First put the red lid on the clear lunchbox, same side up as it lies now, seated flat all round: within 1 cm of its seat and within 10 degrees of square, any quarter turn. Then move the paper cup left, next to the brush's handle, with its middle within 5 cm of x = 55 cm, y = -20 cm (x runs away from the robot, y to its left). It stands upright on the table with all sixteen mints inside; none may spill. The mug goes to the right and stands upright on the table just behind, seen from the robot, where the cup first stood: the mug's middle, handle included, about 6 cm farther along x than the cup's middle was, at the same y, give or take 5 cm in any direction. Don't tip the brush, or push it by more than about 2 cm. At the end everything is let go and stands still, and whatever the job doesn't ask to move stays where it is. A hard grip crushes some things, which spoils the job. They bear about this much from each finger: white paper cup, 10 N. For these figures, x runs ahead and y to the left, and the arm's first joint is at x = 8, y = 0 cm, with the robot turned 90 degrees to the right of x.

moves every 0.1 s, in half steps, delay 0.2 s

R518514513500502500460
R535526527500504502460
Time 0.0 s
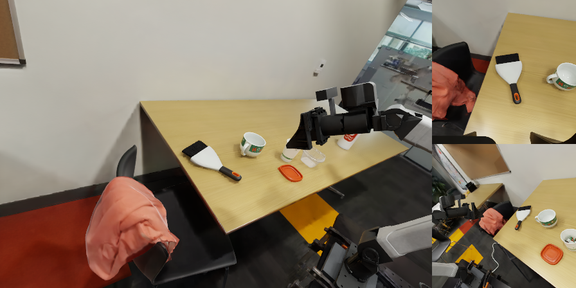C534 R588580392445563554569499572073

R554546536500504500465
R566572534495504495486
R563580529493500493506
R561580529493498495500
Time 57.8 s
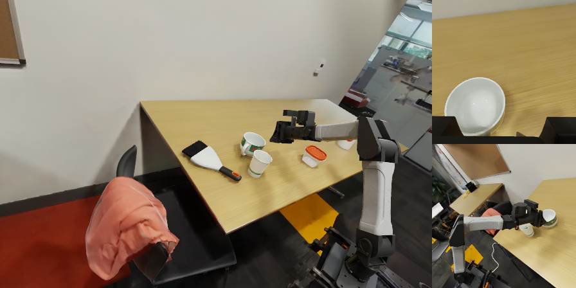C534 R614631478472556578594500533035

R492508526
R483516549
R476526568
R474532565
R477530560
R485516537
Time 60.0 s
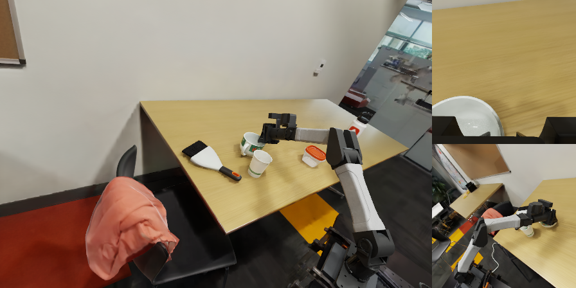C534 R608647495473557577594500534035

hold
hold
hold
R500502500498500500465
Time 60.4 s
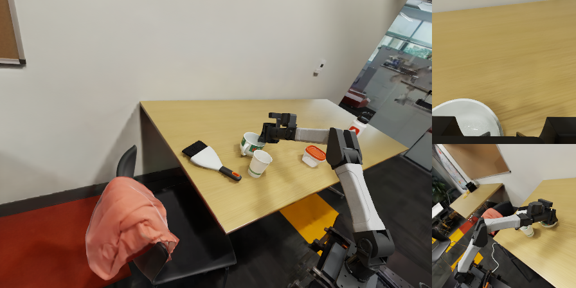C534 R608647496472556578594500533035

R500502500498500500465
R500502500500500500479
R502502500500500498494
R504504497498500498494
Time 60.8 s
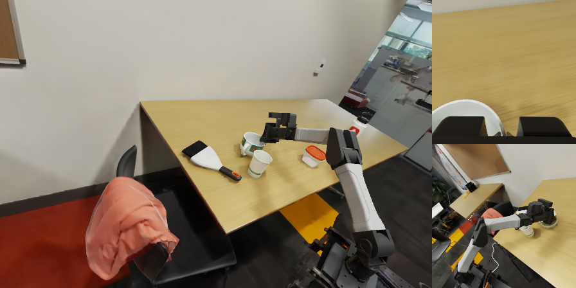C534 R607647496472556578594500533007

R502504498498500498494
R502482500
R502462500
R502444502
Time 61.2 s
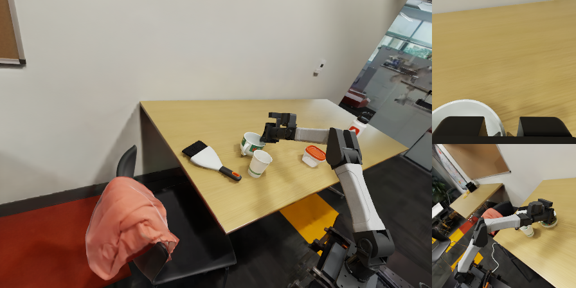C534 R607647496472556578594500533007

R501426504
R499426508508500501494
R498426510510500502494
R496426513512500502494
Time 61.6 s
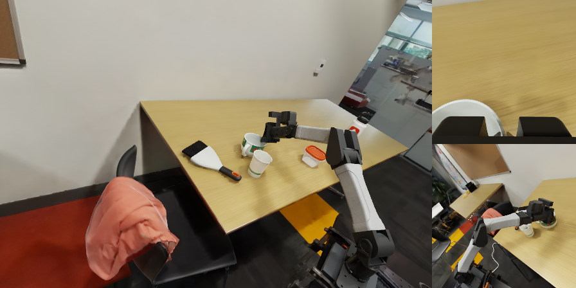C534 R608646495474561575594500533006

R498426512512500502494
R498426512512500502494
R498426512512500502494
R498428512512500502494
R496430513513498504494
R494434513513498504494
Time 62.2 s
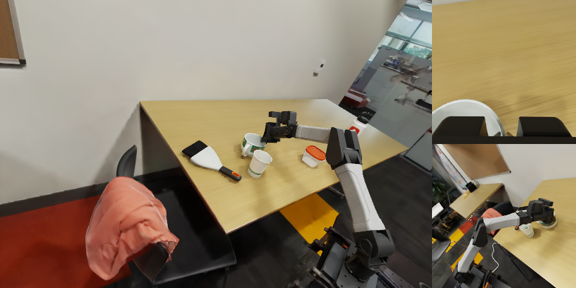C534 R608646494474561575595500532006

R494444511511498504494
R493464507507498505494
R494486503
R496506499
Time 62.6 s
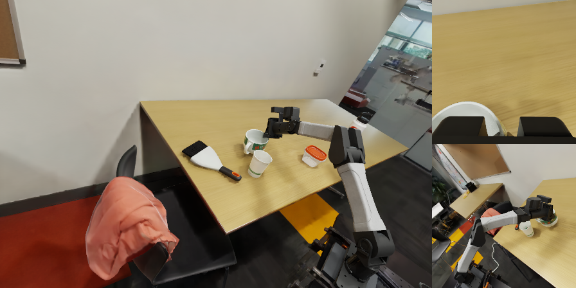C534 R609638496475557578595498532007

R495514497
R497514496
R499516496
R499514496
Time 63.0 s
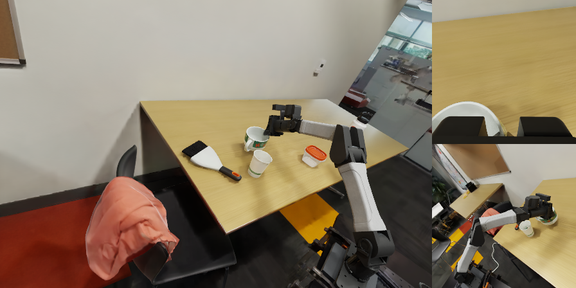C534 R608636497474556579595499533007

R501516496
R501516496
R502514498
R502510500
